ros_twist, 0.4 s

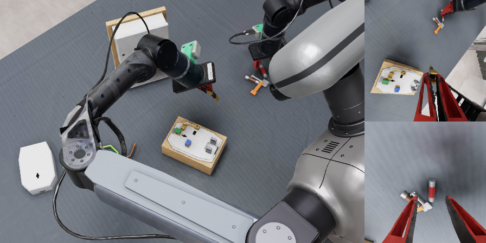R 397 -264 34, 0 0 -100, -45 -89 0, 42. L 383 -4 197, -20 -50 -84, -61 -61 51, 10. Camera -28 461 1132, 36 -33 -87, -68 -73 0

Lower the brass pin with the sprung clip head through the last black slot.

right_twist: {linear: {x: -0.002, y: 0.000, z: 0.000}, angular: {x: 0.00, y: 0.00, z: 0.00}}
right_gripper: {position: 0.042}
left_twist: {linear: {x: 0.000, y: 0.000, z: 0.000}, angular: {x: 0.00, y: 0.00, z: 0.00}}
left_gripper: {position: 0.000}
